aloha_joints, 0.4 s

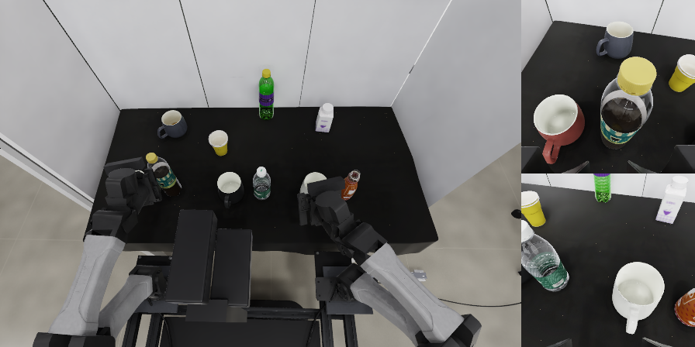R joints 37 45 41 -35 17 15, 217 -190 141, 78 22 -59, 25 -97 -3, 74. L joints -4 50 48 -36 -10 -11, 265 307 166, 79 11 -60, 18 -98 5, 40. Camera -95 -45 934, 48 2 -88, 1 -100 -2
[-0.063, 0.875, 0.843, -0.620, -0.166, -0.185, 0.54, 0.645, 0.780, 0.716, -0.603, 0.295, 0.259, 1.00]

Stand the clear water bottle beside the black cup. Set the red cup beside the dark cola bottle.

[-0.160, 0.853, 0.819, -0.733, -0.291, -0.283, 0.54, 0.594, 0.753, 0.771, -0.783, 0.291, 0.276, 1.00]
